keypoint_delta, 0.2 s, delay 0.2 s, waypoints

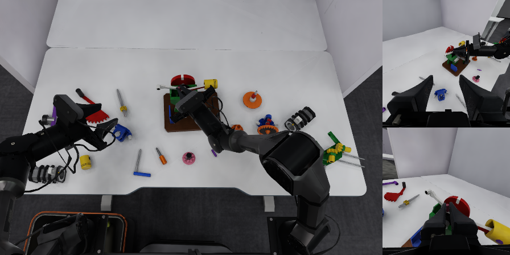R -24 704 427, -54 17 82, 78 -24 57, 7. L -222 611 291, 58 48 65, 74 1 -67, 59. Camera 849, 1 92 39, 100 -2 0

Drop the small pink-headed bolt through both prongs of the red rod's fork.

R500502499483504489519494514 L500500500502500499495500505
